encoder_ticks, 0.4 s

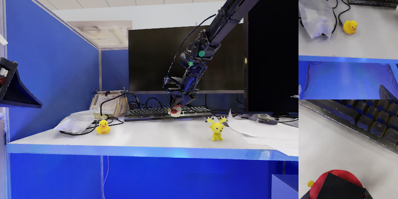R joints 15 128 104 -30 -10 -15, 537 -120 80, 48 32 -81, 55 -83 0, 50. L joints -31 2 4 -26 -13 -19, 205 229 105, 86 -27 -43, -19 -96 22, 88. Camera -39 -3 129, 100 -1 -4, -1 -100 0
2221,3506,3229,1704,1936,1883,50,1691,2075,2097,1749,1895,1834,88

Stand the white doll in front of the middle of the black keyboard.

2221,3606,3383,1592,1809,1686,9,1691,2075,2097,1749,1895,1834,88
